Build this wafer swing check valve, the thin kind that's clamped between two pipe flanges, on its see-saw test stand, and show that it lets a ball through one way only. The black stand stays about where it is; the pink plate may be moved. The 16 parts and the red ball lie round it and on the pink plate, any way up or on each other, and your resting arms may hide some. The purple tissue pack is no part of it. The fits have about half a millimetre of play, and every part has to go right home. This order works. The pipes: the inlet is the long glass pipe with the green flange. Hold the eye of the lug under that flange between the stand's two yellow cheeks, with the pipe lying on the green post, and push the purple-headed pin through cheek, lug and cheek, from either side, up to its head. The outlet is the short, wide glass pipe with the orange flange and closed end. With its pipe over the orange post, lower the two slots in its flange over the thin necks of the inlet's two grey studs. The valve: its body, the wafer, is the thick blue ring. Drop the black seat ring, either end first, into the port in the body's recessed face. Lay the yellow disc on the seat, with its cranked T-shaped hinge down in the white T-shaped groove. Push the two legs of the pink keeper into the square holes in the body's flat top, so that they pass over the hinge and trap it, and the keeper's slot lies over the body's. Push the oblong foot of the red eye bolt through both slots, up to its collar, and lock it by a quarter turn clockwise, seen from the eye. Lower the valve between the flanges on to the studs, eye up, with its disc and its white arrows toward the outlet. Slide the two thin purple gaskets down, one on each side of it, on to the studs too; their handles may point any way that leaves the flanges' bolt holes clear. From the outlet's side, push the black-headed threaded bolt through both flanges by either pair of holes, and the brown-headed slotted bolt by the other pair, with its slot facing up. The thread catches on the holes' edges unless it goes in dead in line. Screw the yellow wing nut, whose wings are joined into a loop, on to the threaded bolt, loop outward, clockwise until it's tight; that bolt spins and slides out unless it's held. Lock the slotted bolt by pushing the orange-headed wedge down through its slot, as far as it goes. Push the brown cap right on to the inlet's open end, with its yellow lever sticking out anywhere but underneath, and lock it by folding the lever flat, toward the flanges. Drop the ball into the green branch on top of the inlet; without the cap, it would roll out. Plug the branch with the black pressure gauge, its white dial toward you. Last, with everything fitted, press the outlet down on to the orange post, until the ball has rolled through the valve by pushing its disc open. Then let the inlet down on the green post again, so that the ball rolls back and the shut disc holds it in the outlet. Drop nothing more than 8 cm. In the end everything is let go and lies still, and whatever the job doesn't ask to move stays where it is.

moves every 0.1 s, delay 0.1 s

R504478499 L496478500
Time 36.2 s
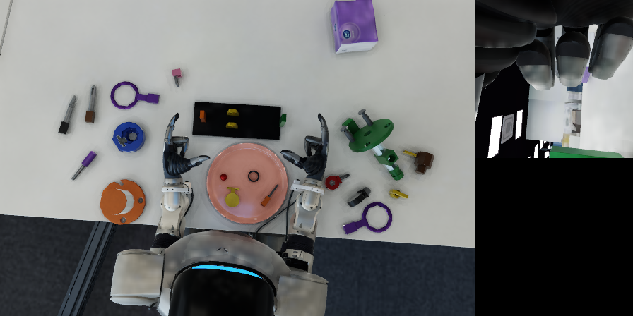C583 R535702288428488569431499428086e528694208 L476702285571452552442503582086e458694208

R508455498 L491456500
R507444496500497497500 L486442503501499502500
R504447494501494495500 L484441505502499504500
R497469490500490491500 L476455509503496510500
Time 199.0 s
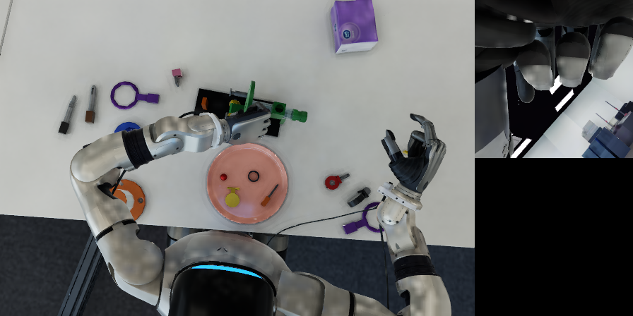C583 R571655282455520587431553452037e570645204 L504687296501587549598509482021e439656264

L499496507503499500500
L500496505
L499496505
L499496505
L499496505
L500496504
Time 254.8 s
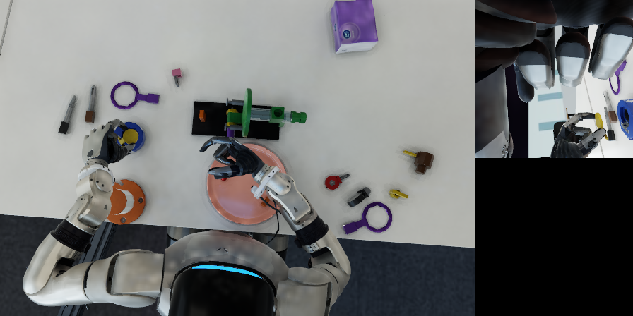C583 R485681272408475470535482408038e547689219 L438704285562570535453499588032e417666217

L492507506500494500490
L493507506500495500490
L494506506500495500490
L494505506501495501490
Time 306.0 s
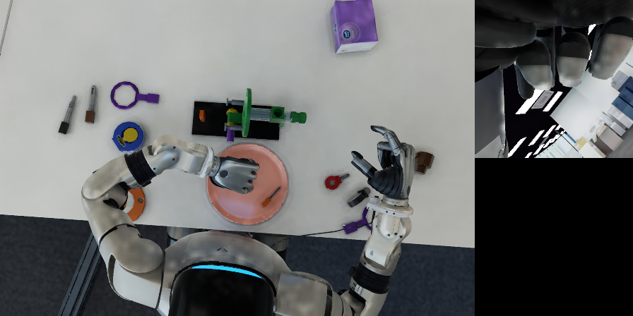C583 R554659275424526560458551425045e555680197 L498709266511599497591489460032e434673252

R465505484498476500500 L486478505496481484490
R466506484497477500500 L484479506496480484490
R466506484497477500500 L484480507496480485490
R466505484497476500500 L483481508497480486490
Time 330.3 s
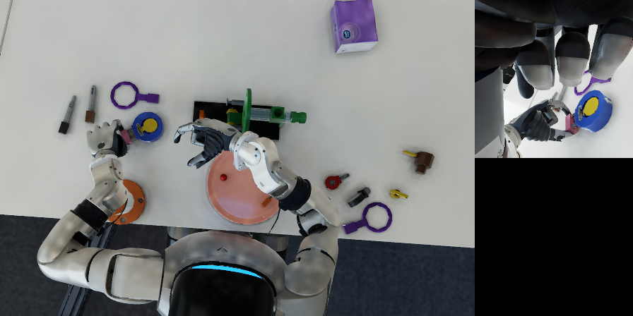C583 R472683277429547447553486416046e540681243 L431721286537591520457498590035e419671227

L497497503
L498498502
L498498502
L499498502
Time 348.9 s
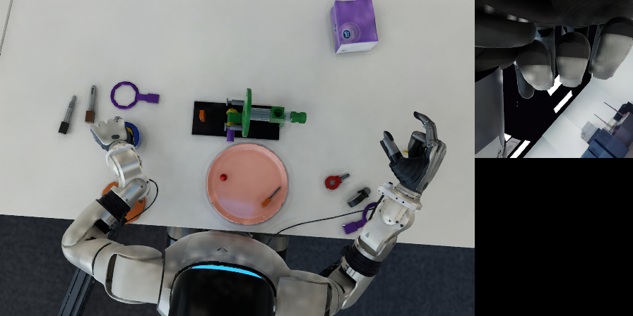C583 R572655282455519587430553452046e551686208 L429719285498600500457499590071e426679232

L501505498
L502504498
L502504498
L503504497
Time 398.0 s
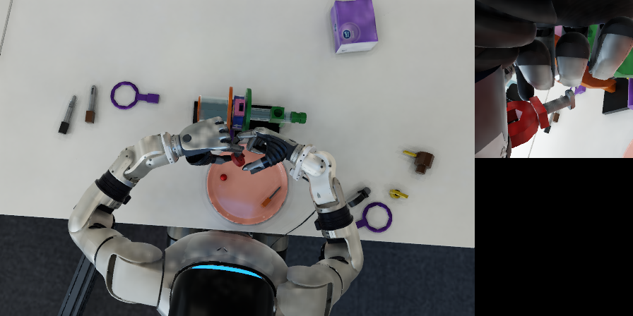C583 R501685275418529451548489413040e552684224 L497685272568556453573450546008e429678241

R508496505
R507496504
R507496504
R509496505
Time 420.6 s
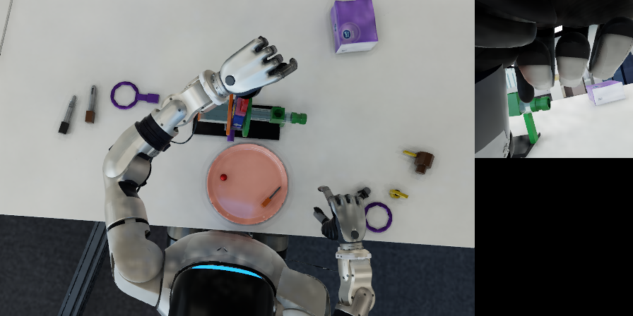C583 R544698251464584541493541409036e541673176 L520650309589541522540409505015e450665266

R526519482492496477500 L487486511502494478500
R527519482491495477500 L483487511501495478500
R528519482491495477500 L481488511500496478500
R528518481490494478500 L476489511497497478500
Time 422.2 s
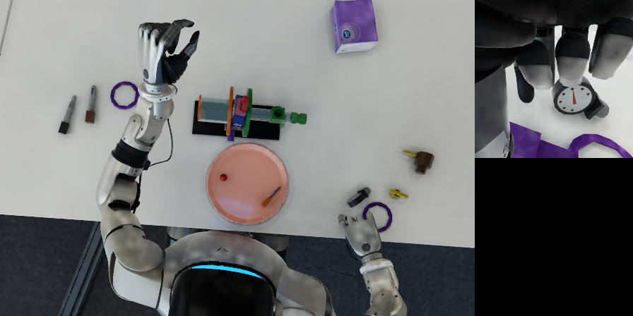C583 R563716236518598510535503407036e550666177 L480646320589483543465415539015e440677254

R506499498 L470504491488498495500
R505499499 L469505489488498496500
R503499499 L466506488487497497500
L466506486488496498500
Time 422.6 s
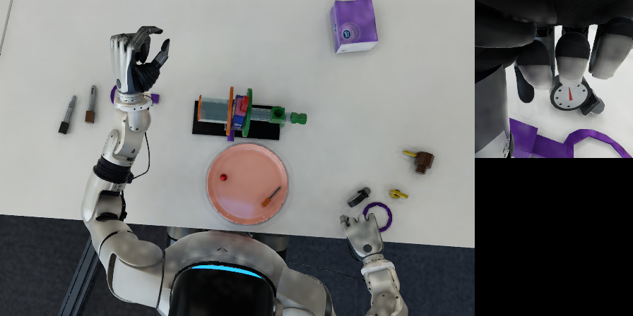C583 R564716235519598509534502406036e550666177 L465649317585487551457426551015e432678245

L466507485489496498500
L466508484489495498500
L478503488493497499500
L479504486494496499500
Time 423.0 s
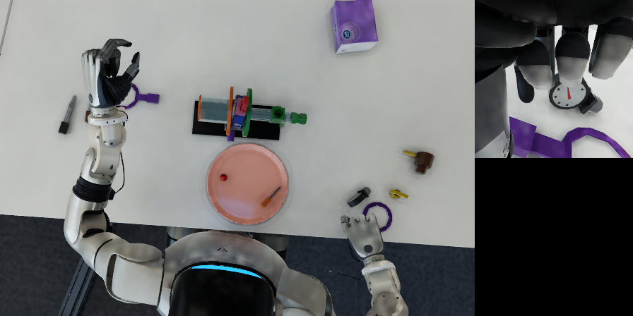C583 R564716235520598509534502406036e550666177 L454652313581491558452433557015e426677237

L475507484494495499500
L470510482493494500500
L479504486495496500500
L484503487497497500500
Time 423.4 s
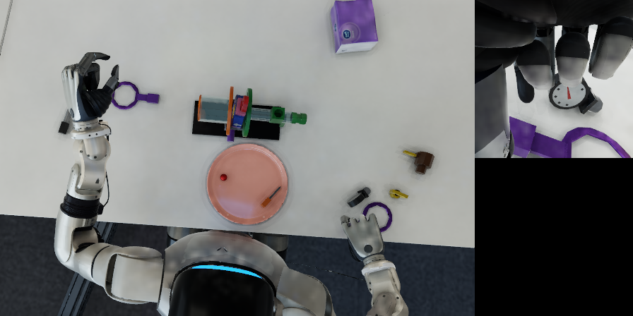C583 R565716235520598509534502406036e550666177 L444654309576495564446439559015e423676229

L487505487498498500500
L487507487498498501500
L490505489498498501500
L493504490
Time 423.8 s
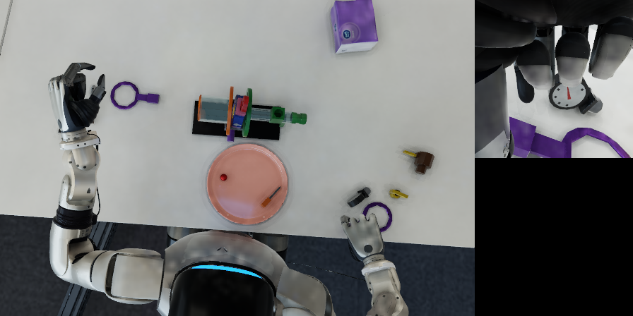C583 R564716235520598509534502406036e550666177 L438656305573496568443441558015e422676224

L495504492499499500500
L496504493
L497504493498500501500
L497505493
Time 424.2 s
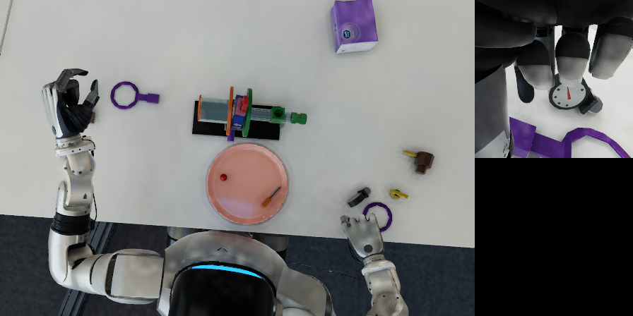C583 R564716235520598509534502406036e550666177 L435657303571496570441442556015e422676221

L497506493498500501500
L499504495
L501503497
L502503498
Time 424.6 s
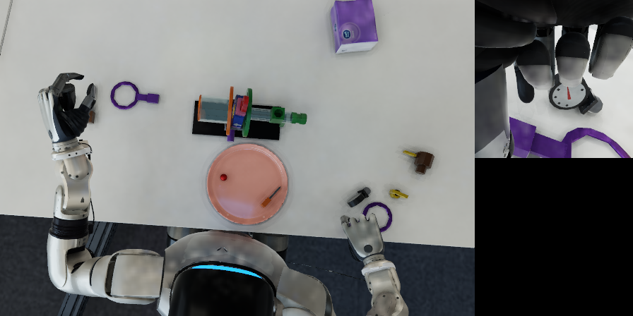C583 R564716235520598509534502406036e550666177 L433657302571496571441442556015e421675219

L502504498
L502504498
L503504498
L503503498
L503501499
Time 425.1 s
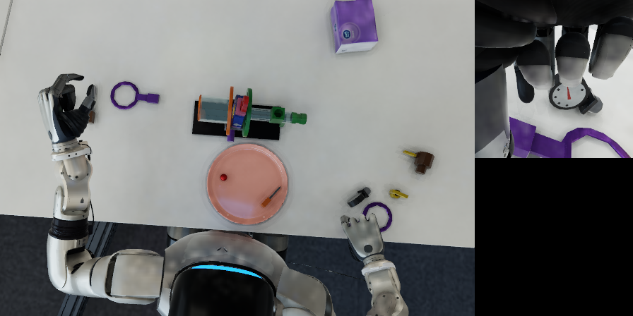C583 R564716235520598509534502406036e550666177 L433658301571497570441443557015e421675219

hold
hold
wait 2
R501505501
R503508502500499500500
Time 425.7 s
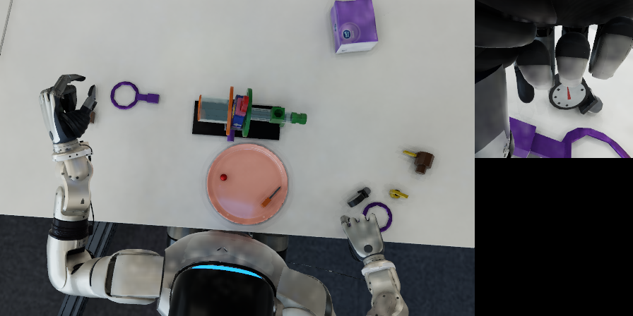C583 R565716235520598509534502406036e550666177 L434658301571497570441443557015e421675219

R503511502
R502510500500499500500
R501510500
R501509500
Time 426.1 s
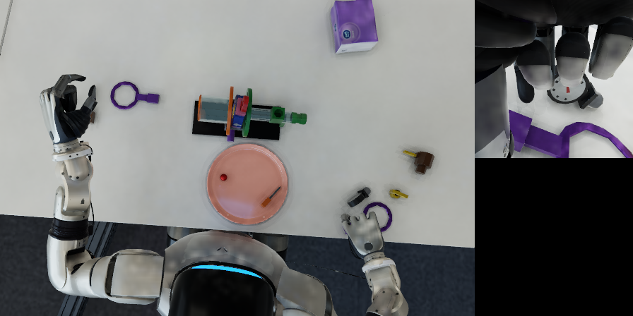C583 R566718236521597510535502406036e551667178 L434658301571497570441443558015e421675219

R500510500
R500509499
R499506500
R499505499
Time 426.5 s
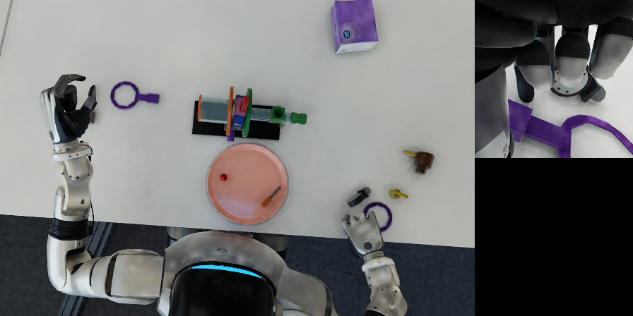C583 R566720236521597511536503407036e551668179 L434658301571497570441443558015e421675219

R499505499499501501465
R499505499499500501465
R498500500500500501482
R498500499500500501482
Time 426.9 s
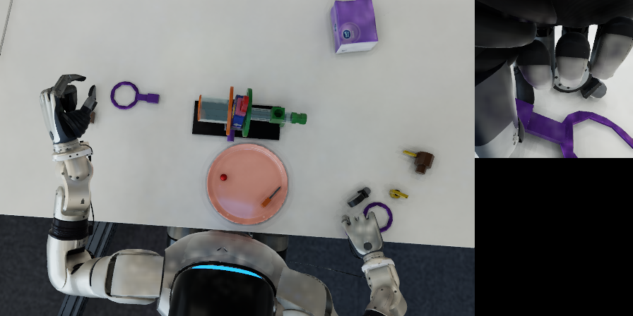C583 R566721236521597510536502407021e551668179 L434658301571497570441443558015e421675219

R498500498500500501482
hold
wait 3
R499486500
R499472500
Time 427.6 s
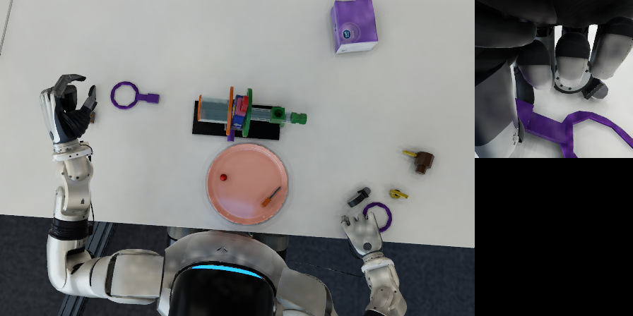C583 R566721235521597510536502407021e551668179 L434658301571497570442443558015e421675219

R489459506500502508490
R480454512500503515490
R471456516499504520490
R469458519499504522490
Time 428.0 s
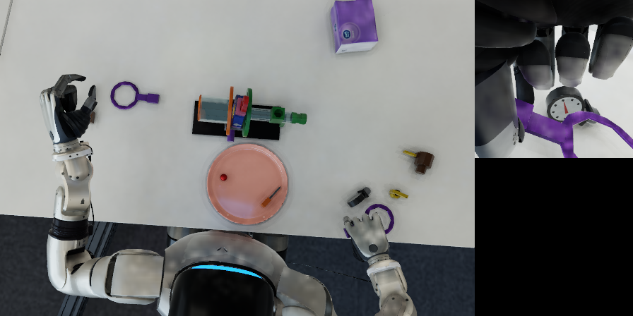C583 R563709236512599506533502406021e552662176 L434658301571497570442443558015e421675219

R468461522499504523490
R469462522499505523490
R470464523499505523490
R470465524498505523490
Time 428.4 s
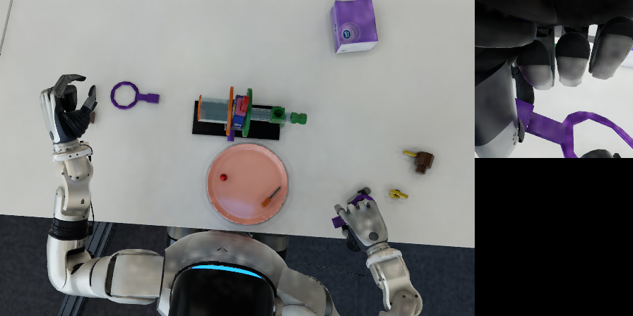C583 R553696242487599503528506404021e555657178 L434658301571497570442443558015e421675219

R470466526498505524490
R470467527498506524490
R471469528498506524490
R471471527497506523490
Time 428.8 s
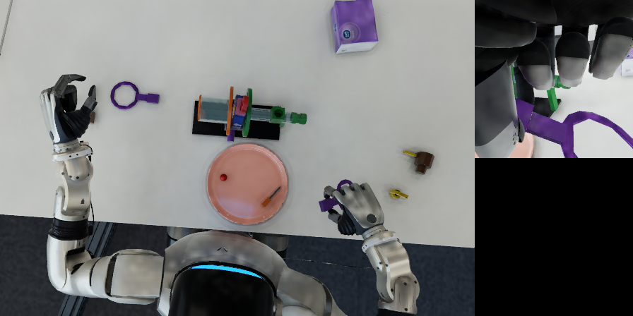C583 R543684251462592502520510403021e560654183 L434658301571497570442443558015e421675219

R471473528496505523490
R472474528495505523490
R474477528495505523490
R476480528495506522490
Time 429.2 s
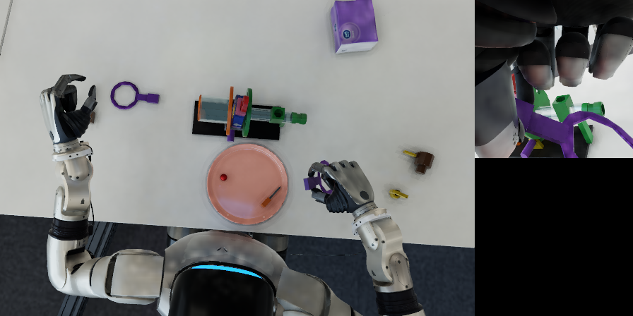C583 R534674262440580502513512402021e566653192 L434658301571497570442443558015e421675219

R483487520495505516490
R483489520495505516490
R482487524496505517490
R484488522497504515490e504480529
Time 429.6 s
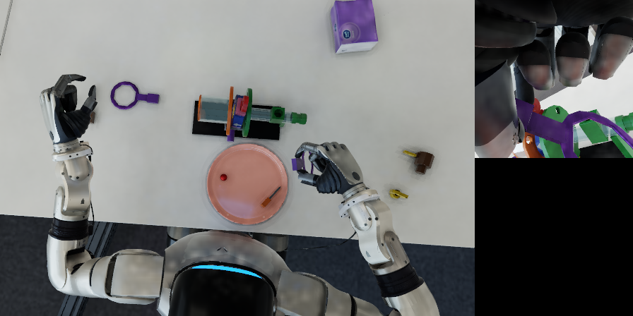C583 R526668270425566503507512401021e569650202 L434658301571497570442443558015e421675219

R487493523494505516490e503494528
R486493526493505517490
R487493524494505515490
R488501523491505514490
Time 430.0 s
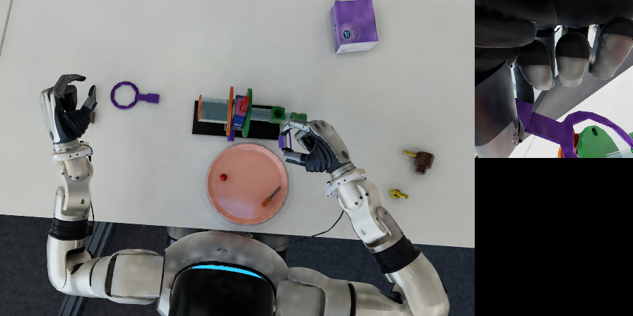C583 R519661279414550504502512401021e570650213 L434658301571497570442443558015e421675219

R487496528494505514490
R486491527497504513490
R489494526497504511490
R491494524497504509490
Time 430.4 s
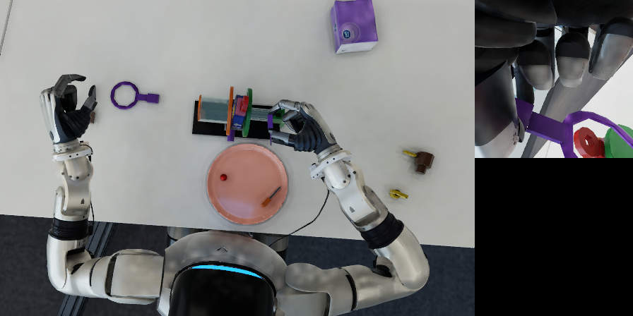C583 R514660287406535505496505400021e568659224 L434658301571497570442443558015e421675219

R490491524499503509490
R492492520499502507490
R494493516500502506490
R495494513501501504490
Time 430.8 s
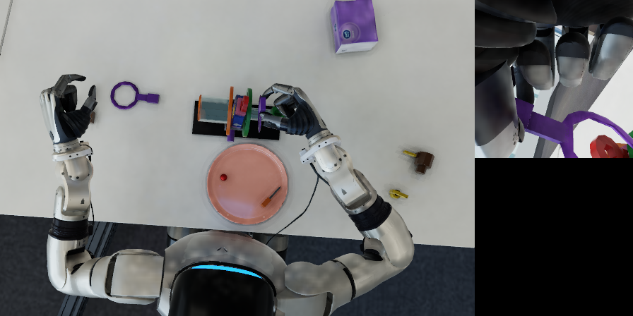C583 R511659294403525507493500400021e565663231 L434658301571497570442443558015e421675219

R495495511502501503490
R496495510502501503490
R496495509503501503490
R496494510503500502490
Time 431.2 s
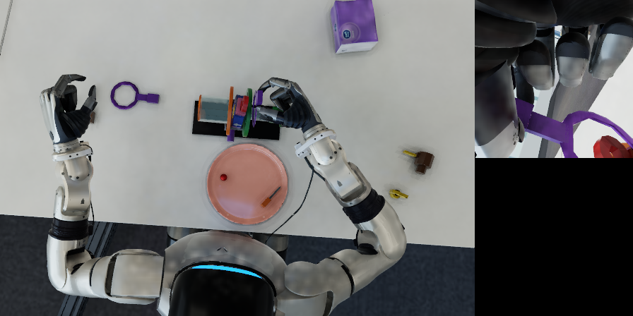C583 R510661297402520508491497400021e563665234 L434658301571497570442443558015e421675219

R495494510504500502490
R496493508504500501490
R497492505504500500490
R499492503503500499490
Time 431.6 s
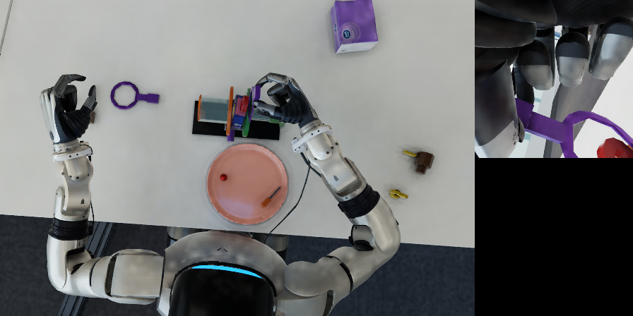C583 R509661300402517508491497400021e562666235 L434658301571497570442443558015e421675219

R499492502503500499490
R498492502503500499490
R498492502503500499490
R499493501
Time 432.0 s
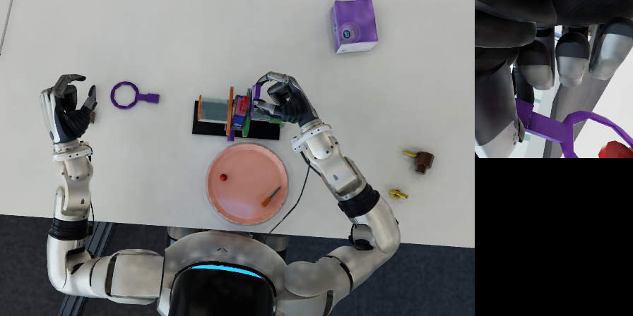C583 R509660300402517509491498400021e562666236 L434658301571497570442443558015e421675219

R499496501
R500497500
R500498500
hold
